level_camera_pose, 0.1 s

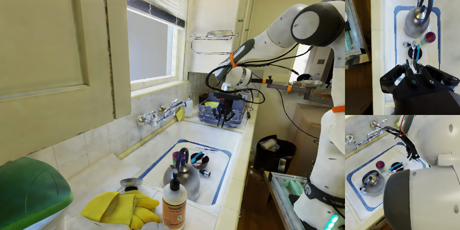R 286 364 884, -20 94 -28, -87 -4 49, 21. Camera 636, 1 33 94, 100 -3 0
R571591471480594472413496549021

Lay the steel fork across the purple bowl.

R573592470484594470412500548021
